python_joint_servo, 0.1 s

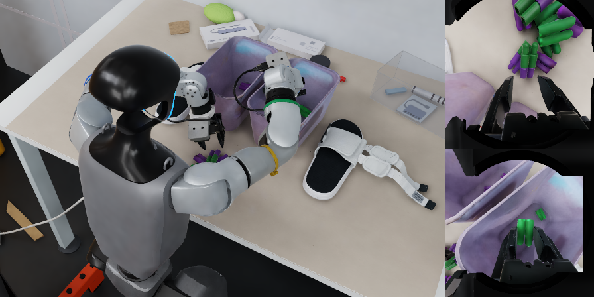R joints -92 -33 50 36 39 66 32, 433 -69 131, 51 32 -80, 69 -70 17, 26. L joints -79 49 -76 3 -1 -11 -65, 270 27 48, -4 -32 -95, -45 85 -27, 42. Camera -405 -450 929, 57 37 -74, 55 -83 0
right.servo_j([-1.612, -0.575, 0.876, 0.630, 0.676, 1.150, 0.554])
right.gripper.move(0.026)
left.servo_j([-1.387, 0.851, -1.326, 0.049, -0.021, -0.194, -1.130])
left.gripper.move(0.042)

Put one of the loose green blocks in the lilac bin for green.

right.servo_j([-1.544, -0.389, 0.863, 0.988, 0.623, 0.934, 0.478])
right.gripper.move(0.000)
left.servo_j([-1.351, 0.805, -1.357, 0.098, 0.037, -0.191, -1.082])
left.gripper.move(0.043)
